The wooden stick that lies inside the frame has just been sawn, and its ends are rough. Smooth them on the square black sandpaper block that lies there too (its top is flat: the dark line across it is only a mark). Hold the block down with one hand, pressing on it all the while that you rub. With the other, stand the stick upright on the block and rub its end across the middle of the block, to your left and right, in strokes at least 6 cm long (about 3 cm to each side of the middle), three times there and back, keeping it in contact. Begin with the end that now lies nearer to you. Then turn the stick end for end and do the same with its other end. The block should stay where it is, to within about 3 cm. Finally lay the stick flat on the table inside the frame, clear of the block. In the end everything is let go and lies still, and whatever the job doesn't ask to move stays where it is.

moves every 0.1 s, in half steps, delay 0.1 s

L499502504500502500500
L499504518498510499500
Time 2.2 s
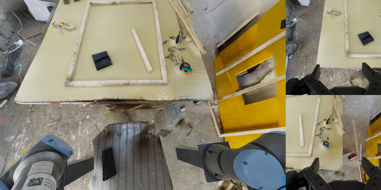C568 R604553326493586551600503509087 L375554304493586550599502511088

L498512539497524497500
L498518564495536497500
L499530582493546494500
L505540600494556492500
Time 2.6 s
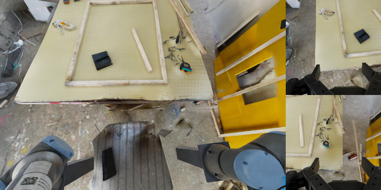C568 R604553326493586551600503509087 L375556312502588548600500495088

L509556616494564490500
L520572629497570489500
L529590640499574487500
L543606644502576486500
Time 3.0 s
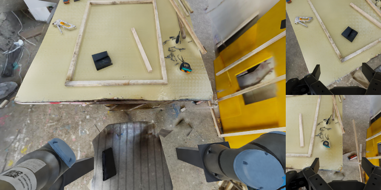C568 R604553326493586551600503509087 L378567333526588539589494456088

L557626645503576482500
L572644641505576481500
L585658634508574477500
L597668619510570478500
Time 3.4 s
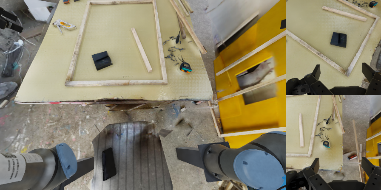C568 R604553326493586551600503509087 L388591359551583522557487419088

L607674603511564476500
L612678585512560476500
L612674569512554476500
L607662549512546478500
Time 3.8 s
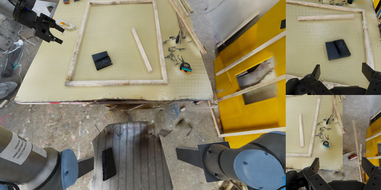C568 R604553326493586551600503509087 L408623377568573503518488402088

L597642534509538480500
L581618521507530481500
L563590512506522487500
L540556506504512493500
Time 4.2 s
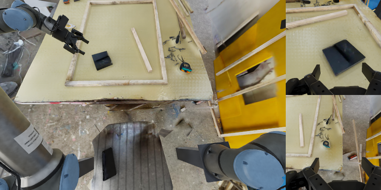C568 R604553326493586551600503509087 L424648383576564490493493400088

L516524502
L504508501
L500502500
hold
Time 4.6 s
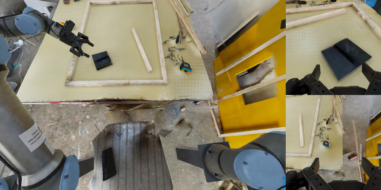C568 R604553326493586551600503509087 L428653383577563488489495401088

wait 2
R497500503
R486502513494498498500
R472506526488496499500
R456510542482494497500
R443518553478492496500
R427526566472490495500
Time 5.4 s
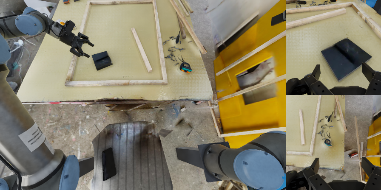C568 R599554332493589544599503511087 L428653383577563488489495401088

R414536575468488496500
R401548584464488495500
R392562587461488492500
R381578589457488491500
